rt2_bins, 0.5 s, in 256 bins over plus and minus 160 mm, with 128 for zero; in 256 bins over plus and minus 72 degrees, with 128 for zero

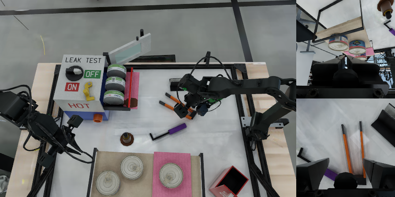R 119 -137 79, 10 41 -91, 74 -64 -21, 72. L -130 244 267, -36 -60 -71, 87 -50 -2, 0. Camera -304 9 1034, 43 0 -90, -1 -100 -1

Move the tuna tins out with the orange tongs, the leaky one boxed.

0 145 136 106 120 113 138 24 128 128 128 128 128 128 255
